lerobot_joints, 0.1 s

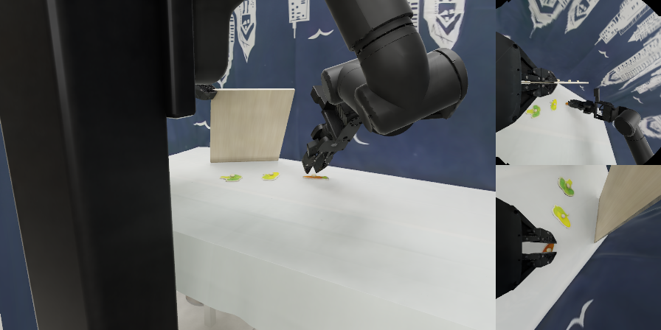R joints -2 -30 26 -119 -8 58 25, 416 -88 32, 41 49 -77, 77 -64 0, 24. L joints 79 54 15 -155 -12 7 8, 254 141 237, 77 -53 -35, -62 -53 -57, 6. Camera -516 -463 321, 81 52 -28, 54 -84 1
{"right_j1.pos": -2.2, "right_j2.pos": -30.3, "right_j3.pos": 25.9, "right_j4.pos": -118.6, "right_j5.pos": -7.9, "right_j6.pos": 57.9, "right_j7.pos": 25.3, "right_grip.pos": 22, "left_j1.pos": 79.1, "left_j2.pos": 54.3, "left_j3.pos": 15.0, "left_j4.pos": -154.9, "left_j5.pos": -12.5, "left_j6.pos": 7.1, "left_j7.pos": 7.6, "left_grip.pos": 5}

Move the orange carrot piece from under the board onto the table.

{"right_j1.pos": -2.4, "right_j2.pos": -30.6, "right_j3.pos": 25.3, "right_j4.pos": -120.8, "right_j5.pos": -8.3, "right_j6.pos": 60.1, "right_j7.pos": 25.4, "right_grip.pos": 23, "left_j1.pos": 79.1, "left_j2.pos": 54.3, "left_j3.pos": 15.0, "left_j4.pos": -154.9, "left_j5.pos": -12.5, "left_j6.pos": 7.1, "left_j7.pos": 7.6, "left_grip.pos": 0}
